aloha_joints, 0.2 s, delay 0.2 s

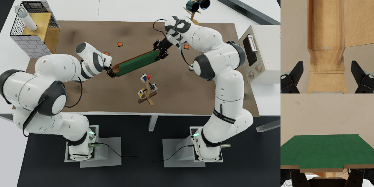R joints 24 34 -9 -96 52 112 54, 569 -73 23, -28 62 -74, -91 -41 0, 73. L joints -9 -10 -19 -153 -47 154 81, 425 218 44, 15 -34 -93, -90 -43 1, 88. Camera -203 21 1079, 40 0 -92, 1 -100 0
[-0.149, -0.173, -0.328, -2.669, -0.816, 2.696, 1.418, 1.00, 0.418, 0.599, -0.165, -1.679, 0.915, 1.947, 0.937, 0.83]

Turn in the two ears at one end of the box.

[-0.157, -0.149, -0.332, -2.671, -0.826, 2.738, 1.431, 0.82, 0.421, 0.606, -0.166, -1.677, 0.915, 1.959, 0.938, 0.83]
